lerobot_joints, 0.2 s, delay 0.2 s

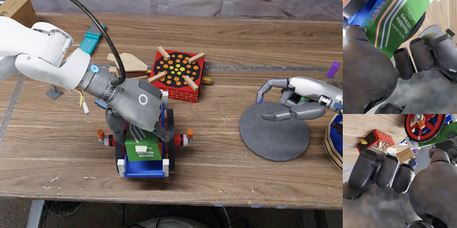R joints -68 -55 6 -96 18 37 44, 433 -195 230, -18 83 -53, -98 -19 5, 31, tips -54 -140 239, -50 -179 238, -21 -141 139, -5 -146 136, 10 -155 126. L joints 9 59 47 -113 26 -63 -39, 376 80 198, 18 4 -98, 11 -99 -3, 70, tips -55 124 231, -57 209 230, -19 147 133, 3 148 132, 18 156 121. Camera -6 14 848, 56 0 -83, 1 -100 1
{"right_j1.pos": -68.2, "right_j2.pos": -55.2, "right_j3.pos": 6.0, "right_j4.pos": -96.3, "right_j5.pos": 18.3, "right_j6.pos": 36.7, "right_j7.pos": 44.4, "right_grip.pos": 33, "right_thumb_x.pos": -53.5, "right_thumb_y.pos": -139.6, "right_thumb_z.pos": 238.8, "right_index_x.pos": -49.8, "right_index_y.pos": -179.4, "right_index_z.pos": 238.0, "right_middle_x.pos": -21.1, "right_middle_y.pos": -141.3, "right_middle_z.pos": 138.9, "right_ring_x.pos": -5.4, "right_ring_y.pos": -145.8, "right_ring_z.pos": 135.8, "right_little_x.pos": 9.7, "right_little_y.pos": -155.4, "right_little_z.pos": 125.9, "left_j1.pos": 8.9, "left_j2.pos": 58.6, "left_j3.pos": 47.3, "left_j4.pos": -112.8, "left_j5.pos": 26.0, "left_j6.pos": -63.1, "left_j7.pos": -38.8, "left_grip.pos": 71, "left_thumb_x.pos": -54.8, "left_thumb_y.pos": 123.9, "left_thumb_z.pos": 230.6, "left_index_x.pos": -56.5, "left_index_y.pos": 209.3, "left_index_z.pos": 230.0, "left_middle_x.pos": -18.8, "left_middle_y.pos": 147.3, "left_middle_z.pos": 133.1, "left_ring_x.pos": 2.7, "left_ring_y.pos": 147.9, "left_ring_z.pos": 132.0, "left_little_x.pos": 18.4, "left_little_y.pos": 156.5, "left_little_z.pos": 121.4}

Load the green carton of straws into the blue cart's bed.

{"right_j1.pos": -68.2, "right_j2.pos": -55.2, "right_j3.pos": 6.0, "right_j4.pos": -96.3, "right_j5.pos": 18.3, "right_j6.pos": 36.7, "right_j7.pos": 44.4, "right_grip.pos": 35, "right_thumb_x.pos": -53.6, "right_thumb_y.pos": -139.6, "right_thumb_z.pos": 238.8, "right_index_x.pos": -49.7, "right_index_y.pos": -179.1, "right_index_z.pos": 237.9, "right_middle_x.pos": -21.2, "right_middle_y.pos": -141.4, "right_middle_z.pos": 138.7, "right_ring_x.pos": -5.4, "right_ring_y.pos": -145.8, "right_ring_z.pos": 135.8, "right_little_x.pos": 9.7, "right_little_y.pos": -155.4, "right_little_z.pos": 125.9, "left_j1.pos": 11.0, "left_j2.pos": 58.6, "left_j3.pos": 46.6, "left_j4.pos": -113.5, "left_j5.pos": 29.0, "left_j6.pos": -63.1, "left_j7.pos": -37.3, "left_grip.pos": 29, "left_thumb_x.pos": -55.0, "left_thumb_y.pos": 123.2, "left_thumb_z.pos": 230.6, "left_index_x.pos": -56.5, "left_index_y.pos": 209.1, "left_index_z.pos": 230.0, "left_middle_x.pos": -18.8, "left_middle_y.pos": 147.4, "left_middle_z.pos": 132.9, "left_ring_x.pos": 2.6, "left_ring_y.pos": 147.9, "left_ring_z.pos": 131.9, "left_little_x.pos": 18.4, "left_little_y.pos": 156.5, "left_little_z.pos": 121.4}
